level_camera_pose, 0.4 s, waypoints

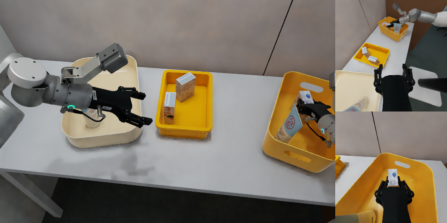R 442 672 540, 3 47 88, 100 0 -3, 29. L -63 505 390, 80 57 21, 25 0 -97, 72. Camera 761, -1 80 60, 100 1 0
R610668385503547588600500497029 L484626348580557521525500403072

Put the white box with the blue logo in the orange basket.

R610668385503547588600500497049
